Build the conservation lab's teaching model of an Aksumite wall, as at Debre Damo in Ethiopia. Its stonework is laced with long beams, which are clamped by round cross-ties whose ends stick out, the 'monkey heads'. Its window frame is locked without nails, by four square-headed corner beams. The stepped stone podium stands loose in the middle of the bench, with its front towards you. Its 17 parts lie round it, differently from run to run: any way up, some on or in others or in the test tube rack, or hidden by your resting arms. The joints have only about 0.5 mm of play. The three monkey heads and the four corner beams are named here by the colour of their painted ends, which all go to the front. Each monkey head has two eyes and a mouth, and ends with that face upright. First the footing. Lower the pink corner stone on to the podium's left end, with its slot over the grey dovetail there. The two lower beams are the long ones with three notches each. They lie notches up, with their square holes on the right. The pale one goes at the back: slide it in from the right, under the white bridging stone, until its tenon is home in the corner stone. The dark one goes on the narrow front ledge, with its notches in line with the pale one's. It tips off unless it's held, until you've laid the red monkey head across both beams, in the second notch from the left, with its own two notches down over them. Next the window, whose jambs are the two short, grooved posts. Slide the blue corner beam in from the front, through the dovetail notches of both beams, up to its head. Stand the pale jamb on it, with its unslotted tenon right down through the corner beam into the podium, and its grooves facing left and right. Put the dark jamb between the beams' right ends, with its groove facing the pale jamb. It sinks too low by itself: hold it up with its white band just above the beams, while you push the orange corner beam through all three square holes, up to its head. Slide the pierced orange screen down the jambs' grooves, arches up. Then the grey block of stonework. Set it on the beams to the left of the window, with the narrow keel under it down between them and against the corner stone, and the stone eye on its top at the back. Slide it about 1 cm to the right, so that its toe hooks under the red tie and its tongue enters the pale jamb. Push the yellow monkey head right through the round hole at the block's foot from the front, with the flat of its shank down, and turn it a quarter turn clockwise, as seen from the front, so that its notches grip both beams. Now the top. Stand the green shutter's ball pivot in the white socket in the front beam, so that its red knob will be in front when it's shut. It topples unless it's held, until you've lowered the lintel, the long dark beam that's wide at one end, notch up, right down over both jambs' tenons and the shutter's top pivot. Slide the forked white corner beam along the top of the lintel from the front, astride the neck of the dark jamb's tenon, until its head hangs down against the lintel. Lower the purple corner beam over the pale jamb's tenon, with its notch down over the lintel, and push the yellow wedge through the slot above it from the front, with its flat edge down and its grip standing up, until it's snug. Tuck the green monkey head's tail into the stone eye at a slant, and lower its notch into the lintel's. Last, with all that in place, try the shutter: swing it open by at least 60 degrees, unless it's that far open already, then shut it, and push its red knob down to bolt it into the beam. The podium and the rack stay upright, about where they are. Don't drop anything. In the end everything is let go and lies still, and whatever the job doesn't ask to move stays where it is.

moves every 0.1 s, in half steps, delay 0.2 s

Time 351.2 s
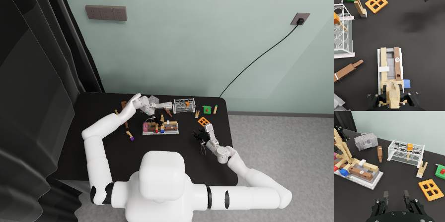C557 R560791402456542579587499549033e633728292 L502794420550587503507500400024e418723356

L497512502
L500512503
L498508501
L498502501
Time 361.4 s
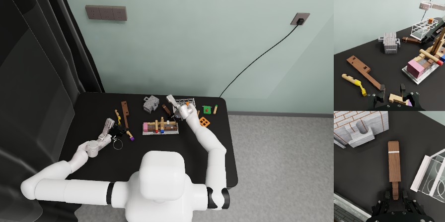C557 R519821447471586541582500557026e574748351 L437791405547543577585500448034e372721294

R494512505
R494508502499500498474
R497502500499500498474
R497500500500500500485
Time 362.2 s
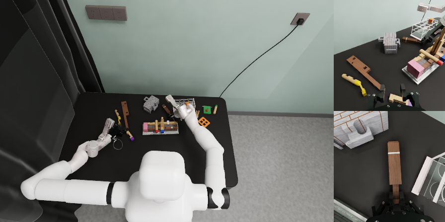C557 R518823448471586541582500557012e572748352 L437791405547543577585500448034e372721294

hold
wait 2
R499478496
R499458493
R495438484499506508490
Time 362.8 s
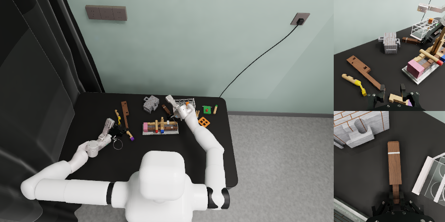C557 R518822447472587541582499557012e574748351 L437791405547543577585500448034e372721294

R493430475498514514490
R495452478497510512490
R492456473496512514490
R494446464494518518490
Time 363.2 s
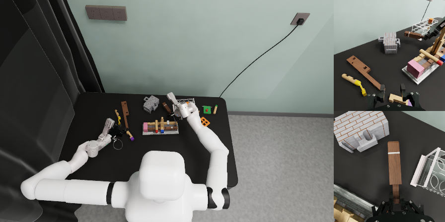C557 R518811444470586542585504553012e579749349 L437791405547543577585500448034e372721294

R490442465496516521490e531522475
R492446463495520522490e531520475
R497444461495524522490
R492460471496516518490
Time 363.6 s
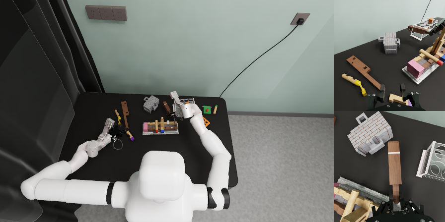C557 R517801438465583543590517541012e584754344 L437791405547543577585500448034e372721294

R491468472496516518490
R489462463493524523490e530510476
R485460458492528529490e536510474 L526500500512510506500
R495470461493526523490 L552498502521520511500
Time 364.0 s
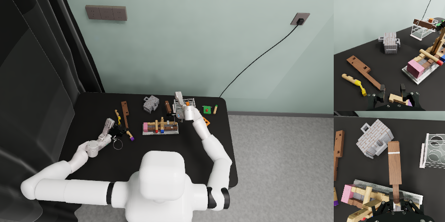C557 R515792431460580545591531527012e586760339 L437791405547543577585500448034e372721295

R488474459493526526490 L568500500523524513500
R486474460494526528490 L567498501524524511500
R485478461494526528490 L566498499524526511500
R485478461491528527490 L564500500524526514500
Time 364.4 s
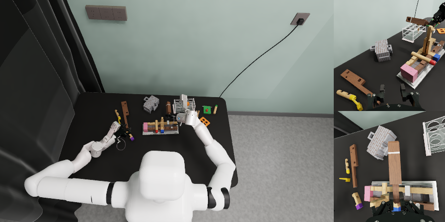C557 R513784423454573551586551504012e591764332 L449789405556534576575517437034e373725299

R486478460491528527490e515516470 L564498503524524514500
R483476460492526529490e518512471 L567496504524524511500
R487480461493524526490 L567494504524526511500
R483480460493526526490 L565494505526526513500
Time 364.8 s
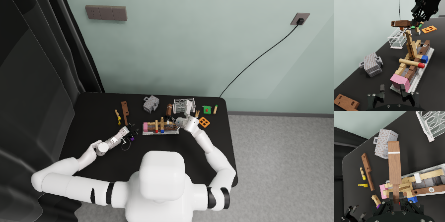C557 R510779416452566557572567484012e592770326 L462790405566528570560536429034e375730305

R485478461493526526490 L565492505526524513500
R482480461491526527490e502516473 L565492505526524513500
R484486464492526529490e503512475 L565492505526526513500
R483492462493526526490 L565492505526526513500
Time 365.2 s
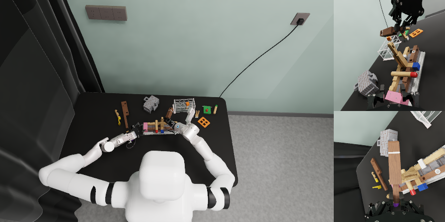C557 R508775409452560563553578466012e591774319 L475789405575523561542554427034e378735312

R482504464491526525490 L565492505526524513500e523530533
R476508466491524527490 L567492504526524513500e526530533
R478518472493522526490e486522463 L561494503523522510500
R481524476495520522490e491516469 L551494503519520508500
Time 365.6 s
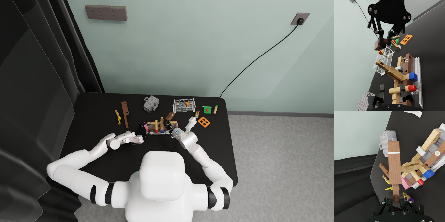C557 R506774403454555569533583455012e590778314 L486788405583521552525569432034e382739318

R485524481494516515490 L541492506516516508500
R489516486495508509490 L522494505511508504500
R490510490497506510490 L520494502508508504500
R492512493497508510490 L522496503509508505500
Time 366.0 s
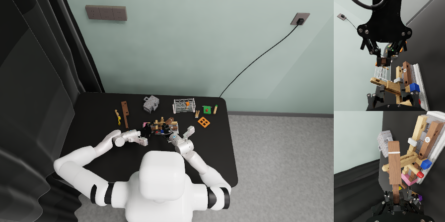C557 R503778399456552573514585449012e587782307 L495788405588520544512578439034e386742324

R491514492496508508490 L524494504510508503500
R492512493498506507490 L518496504507506502500
R492512493498506507490 L517496502508506504500
R494514492498506507490 L517494502508506504500
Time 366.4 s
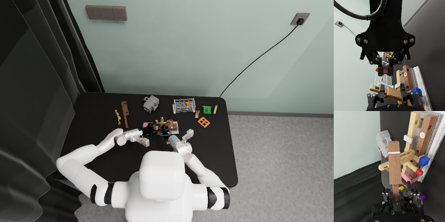C557 R502779398457550575507585447012e585783304 L498788405589521540507581442034e388743326

R492514493498506507490 L518496504507506502500
R496512495497506505490 L514496502505506503500
R498506497 L507496502
R497502500 L502496503
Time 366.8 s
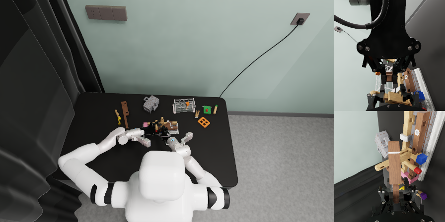C557 R501782397458549576500584446012e583784302 L502788405590521537503584445034e389743328

L502498503
L504496502
L504496502
hold
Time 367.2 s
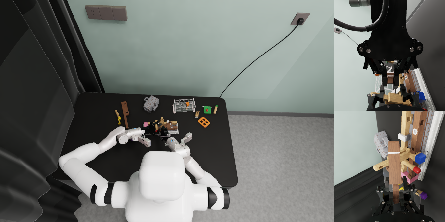C557 R501782397459550576500584446012e582785301 L502787405590522537502584446034e390743328

hold
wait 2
L515504506
L526506510
L525504509
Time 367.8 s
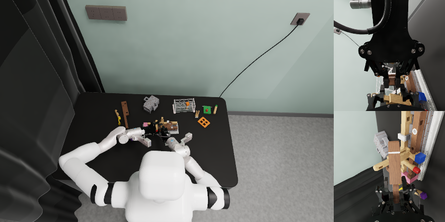C557 R500782397459550576500584445012e582785301 L503787405590522537502584446034e391743329

L519504508
L516504508
L516504508
L511504507500502500500
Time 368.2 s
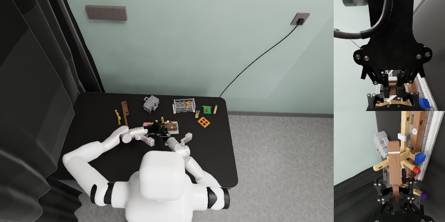C557 R500782397459550576500584445012e582785301 L507788407591521537502584446034e393745332

L509504505
L512504506
L515504503
L511502504
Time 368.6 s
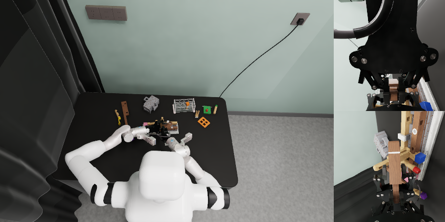C557 R500782397459550576500584445012e582785301 L510789408591521536502584446034e395746333

L504502502500500500466
L500502503500500500466
L498500501500500500477
L498500501500498500477
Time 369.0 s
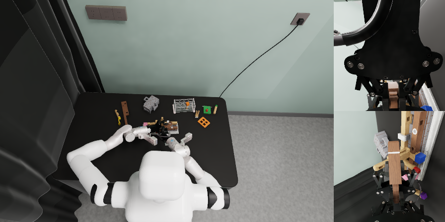C557 R500782397459550576500584445012e582785301 L511789408591521536501584446024e397746334

L498500501500498500477
hold
hold
hold
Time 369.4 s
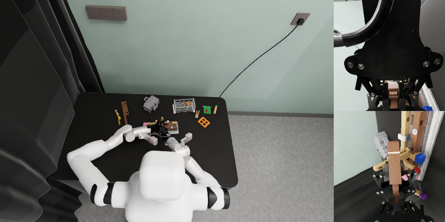C557 R501782397459550576500584445012e582785301 L511789409591521536501584446024e397746334

hold
R499500498500498500514
R500500500500498500512
R502500499502500499509
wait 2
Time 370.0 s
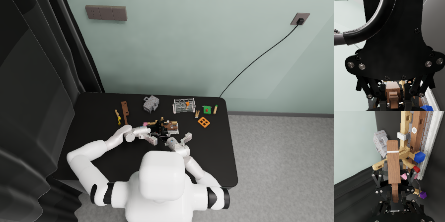C557 R500782397458550576500584445022e582785301 L511789409591521536502584446024e397746334

hold
hold
R504494489
R511488481
R512486480
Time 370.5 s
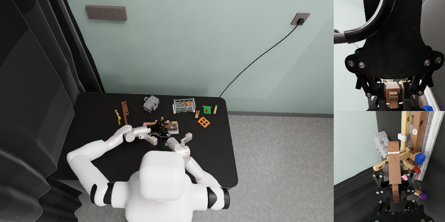C557 R501782397459549576500584446022e583785301 L511789409591521536502584446024e397746334

R507492489
R507494492
R508494491
R510492490
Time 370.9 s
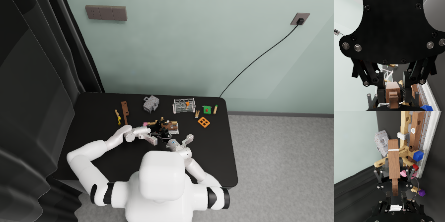C557 R502780393458549576500584446022e585784299 L511789409591521536502584446024e397746334

R510492490
R508492491
R507492492
R505496496
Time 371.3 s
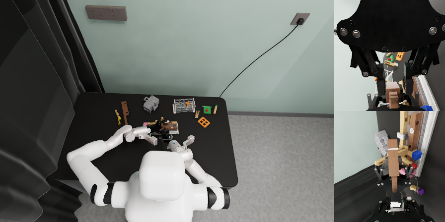C557 R503778391458549576501584446022e586784298 L511789409591521536502584446024e397746334

R504498499
hold
hold
hold
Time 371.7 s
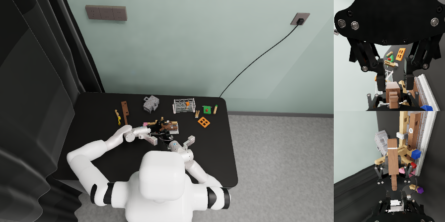C557 R504778390458549576501584446022e588783298 L511789409591521536502584446024e397746334

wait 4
R518504504506492488507 L505492506486496508490
R535508508514484476507 L513484513473492514490
R546508513518484471505 L516470518473490514490
R544510511518484471500 L519474518474488515490
R543508509519482470500 L521480517472490517490
R546510510518482468500 L522480515471490515490
